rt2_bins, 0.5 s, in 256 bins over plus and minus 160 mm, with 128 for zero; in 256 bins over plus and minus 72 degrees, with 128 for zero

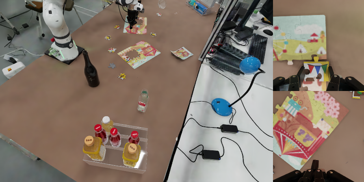R 291 -4 74, -1 0 -100, 89 -46 -1, 0. L 207 292 15, 0 0 -100, -38 93 0, 51. Camera 851 -1140 873, -20 53 -82, 90 44 6

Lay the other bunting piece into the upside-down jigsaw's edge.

0 129 131 126 128 128 128 255 128 128 128 128 128 128 136
